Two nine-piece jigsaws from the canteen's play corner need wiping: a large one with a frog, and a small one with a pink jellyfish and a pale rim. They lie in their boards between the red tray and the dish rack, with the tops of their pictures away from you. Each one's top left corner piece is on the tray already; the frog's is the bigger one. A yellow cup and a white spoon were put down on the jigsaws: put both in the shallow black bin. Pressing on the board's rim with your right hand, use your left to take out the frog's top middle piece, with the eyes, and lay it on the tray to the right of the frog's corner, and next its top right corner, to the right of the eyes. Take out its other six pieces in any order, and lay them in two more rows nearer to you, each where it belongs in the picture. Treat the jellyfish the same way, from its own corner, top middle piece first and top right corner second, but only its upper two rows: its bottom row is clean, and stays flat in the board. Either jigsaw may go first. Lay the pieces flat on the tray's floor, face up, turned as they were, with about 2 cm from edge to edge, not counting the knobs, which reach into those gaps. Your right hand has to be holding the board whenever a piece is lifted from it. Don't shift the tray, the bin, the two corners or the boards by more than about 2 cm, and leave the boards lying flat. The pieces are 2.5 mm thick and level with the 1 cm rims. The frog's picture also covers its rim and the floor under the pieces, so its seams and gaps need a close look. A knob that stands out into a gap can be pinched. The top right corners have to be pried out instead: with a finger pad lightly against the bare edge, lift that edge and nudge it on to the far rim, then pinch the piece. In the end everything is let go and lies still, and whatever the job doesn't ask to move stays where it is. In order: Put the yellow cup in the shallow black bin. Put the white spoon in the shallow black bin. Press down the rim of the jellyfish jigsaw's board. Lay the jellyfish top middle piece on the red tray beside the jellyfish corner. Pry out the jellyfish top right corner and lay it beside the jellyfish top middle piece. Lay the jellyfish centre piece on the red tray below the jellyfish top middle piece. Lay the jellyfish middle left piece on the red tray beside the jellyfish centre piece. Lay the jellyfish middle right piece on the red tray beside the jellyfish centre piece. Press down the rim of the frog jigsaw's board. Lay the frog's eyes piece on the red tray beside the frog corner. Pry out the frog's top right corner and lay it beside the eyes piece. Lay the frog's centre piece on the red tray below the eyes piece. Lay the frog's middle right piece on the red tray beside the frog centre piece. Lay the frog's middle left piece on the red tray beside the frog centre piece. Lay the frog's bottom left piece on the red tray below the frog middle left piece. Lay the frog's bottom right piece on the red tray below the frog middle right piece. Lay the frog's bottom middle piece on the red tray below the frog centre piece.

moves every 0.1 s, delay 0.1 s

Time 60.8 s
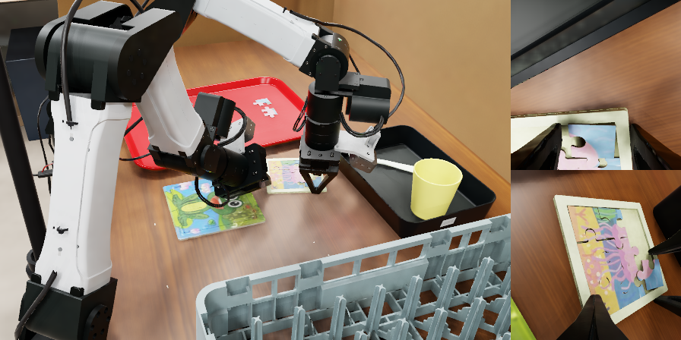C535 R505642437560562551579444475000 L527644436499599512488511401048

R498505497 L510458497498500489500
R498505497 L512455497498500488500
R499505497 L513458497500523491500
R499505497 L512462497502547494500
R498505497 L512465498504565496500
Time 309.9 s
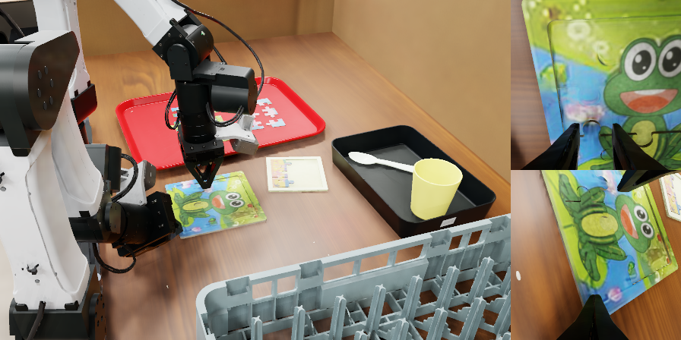C535 R467642405549562561582444492000 L477641432503600498526498404024

R498506496497499501500 L501498500
R498507495497498501500
R498506496498499501500
R498506496497499501500
R498507495497498501500 L499502500501500502500
R498506496498499501500 L498505500502500503500
R498506496497499501500 L497508500502500504500
R498507495497499501500 L496510501502500505500
R498505496498499501500 L496510502502500505500
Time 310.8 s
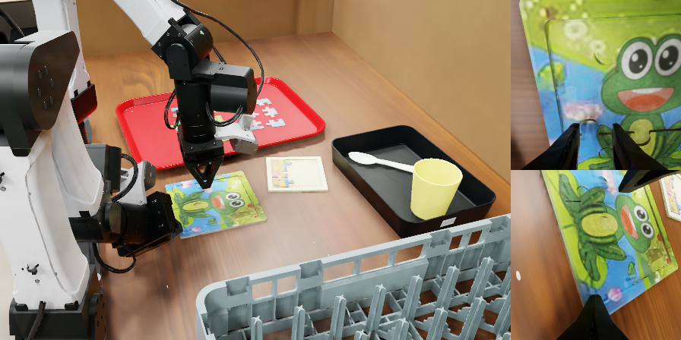C535 R467642405549562561582444492000 L477641431502600499526498403024

R498506496498499501500 L496510502502500505500
R498506496498499501500 L495511502503499506500
R498506496497498501500 L494513502503500506500
R498506495497499501500 L495511502502500505500
R498506496498499501500 L497507502502499504500
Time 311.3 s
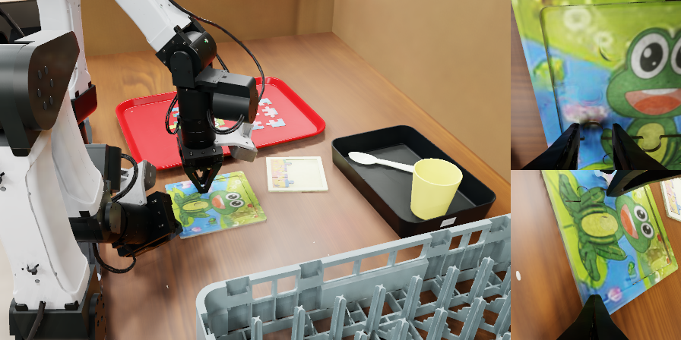C535 R467642405549562561582444492000 L476643432499600500526500403024

R498506496498498501500 L498505502502499503500
R498506496497498501500 L498505502502499503500
R498507495497499501500 L499505502
R498506496497499501500 L499505502
R498506496498498501500 L499505502
R498506496498498501500 L500503501
R498506495497499501500 L501502500
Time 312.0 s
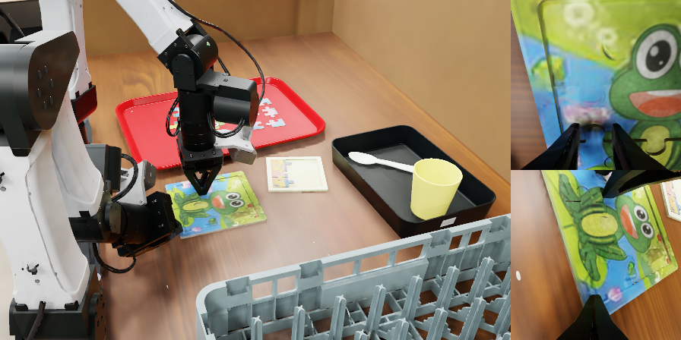C535 R467642405549562561582444492000 L475644432497600500526501404024

R498507495497498501500 L501502500
R498506496498499501500 L500502501
R498506496497499501500 L499502501
R498507495497498501500 L499502501501500501485
R498505496498498501500 L499502501501500501485
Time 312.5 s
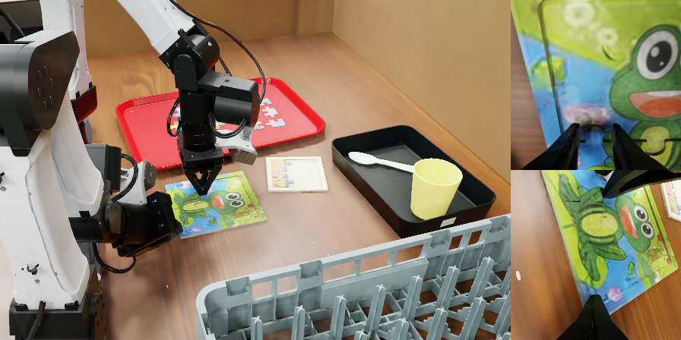C535 R467642405549562561582444492000 L475644432496600500527501404016

R498506496497498501500 L499502502501500501493
R498507495497498501500 L499502502
R498506496498499501500 L499502502
R498506496497498501500 L499502502
R498507495497498501500 L505489500499500495500
R498506496498499501500 L511477498497500489500
R498506496497498501500 L515467497496500485500
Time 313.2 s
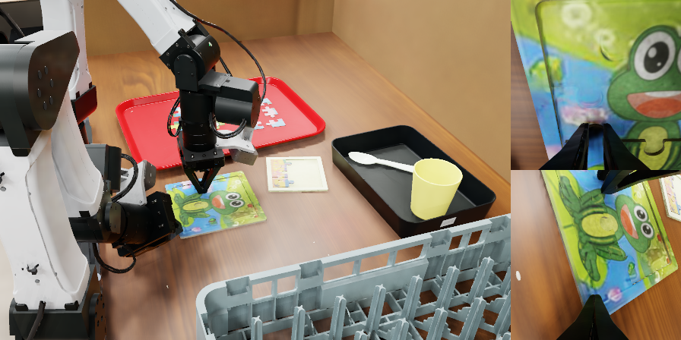C535 R468642405549562561582444491000 L476643432498600500527501404012

R498507495497498501500 L516460496495500482500
R497506496498498502500 L512465496495501485500
R497506496497498502500 L509471496496501487500
R497506496497498502500 L505482497497501492500
R497506497498498502500 L503488498498501495500
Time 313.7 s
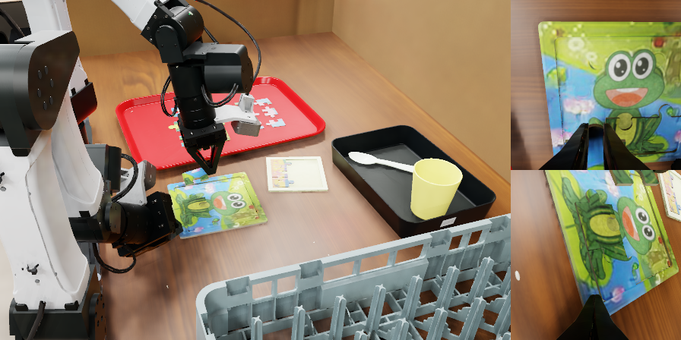C535 R468642405549562561582443491000 L480632431515599496526492404012

R497506496498498502500 L502492499498501496500
R497506496498498502500 L502493499498501497500
R497506496498498502500 L501493499498501497500
R497506496497498502500 L502493499499501496500
R497506496497498502500 L501494499499500497500
R497506496498498502500 L500497500
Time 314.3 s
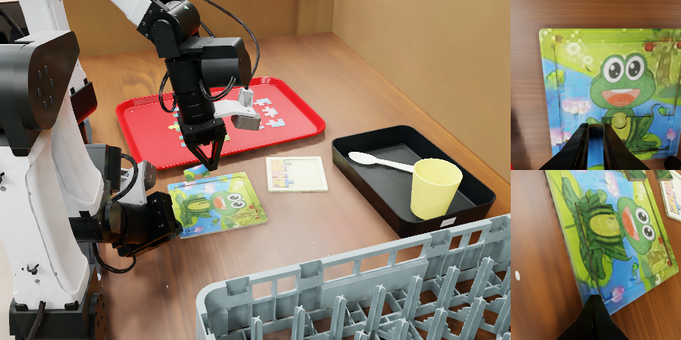C535 R468642405549562561582443491000 L481630430518598495526490404012

R497506496498498502500
R497506496498498502500 L498501500
R497506496498498502500 L498501500
R497506496497498502500
R497506496497498502500
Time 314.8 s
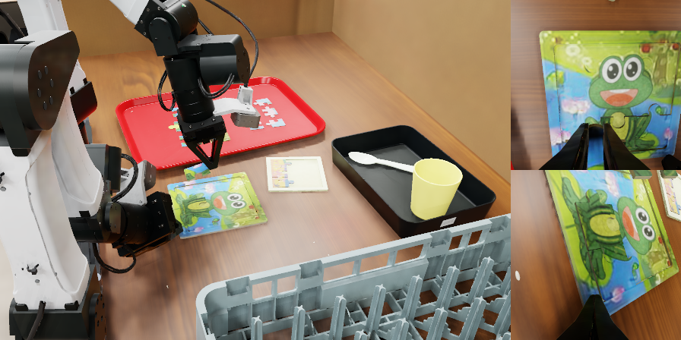C535 R468642405549562561582443491000 L481630430518598495526490404012

R497506496498498502500
R497506496498498502500 L495498513501500501500
R497506496498498502500 L490495525502500502500
R497506496498498502500 L486494537503500502500
R497506496497498502500 L485496541504502502500
R497506496497498502500 L484498541504503502500
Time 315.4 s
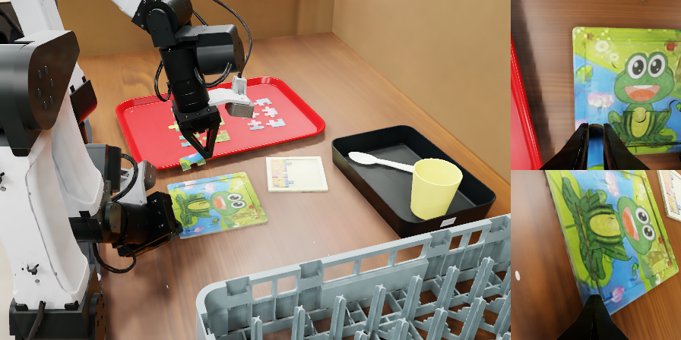C535 R468642405549562561582443491000 L478628438517598497529492405012

R497506496498498502500 L489499527503504502500
R497505496498498502500 L488500527502504502500
R497506496498498502500 L486501532502504503500
R497506496498498502500 L483501540503503503500
R497506496498498502500 L488501527502505502500
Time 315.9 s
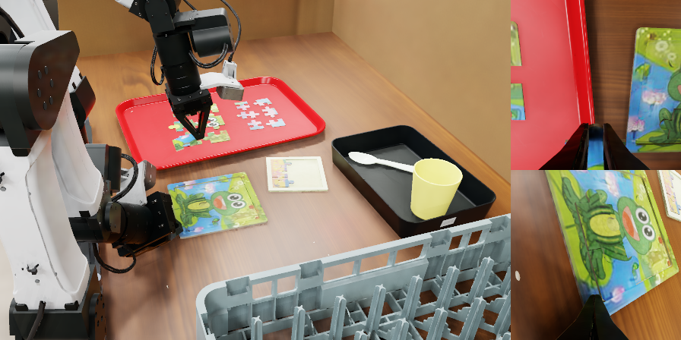C535 R468642405549562561582443491000 L472628455515599501531496405012

R497506496497498502500 L488501526502505502500
R497506496497498502500 L485501531502505503500
R497506496498498502500 L482501538503504504500
R497506496498498502500 L487501526502505503500
R497506496498498502500 L487501525502506503500
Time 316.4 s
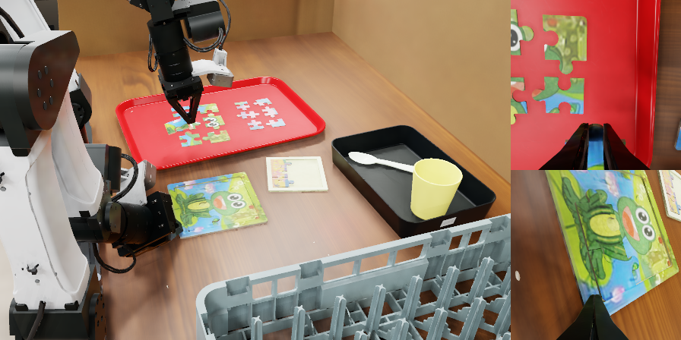C535 R468642405549562561582443491000 L467628468514599504531500405012

R497506496498498502500 L485501531502505503500
R497506496497498502500 L483501538502504503500
R497506496497498502500 L488501526501505502500
R497506496498498502500 L489501526501505503500
R497506496498498502500 L488501531501505503500
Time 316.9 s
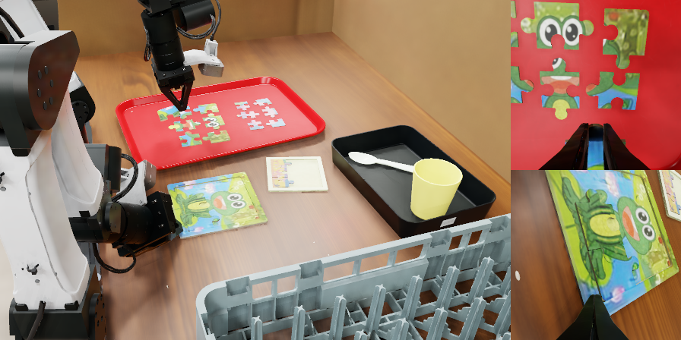C535 R468642405549562561582443491000 L462628479512599507531503405012

R497506496498498502500 L486501539502504503500
R497506496498498502500 L493498529502505501500
R497506496498498502500 L496500531502505500500
R497506496497498502500 L496503537503504500500
R497506496497498502500 L492506543503503501500
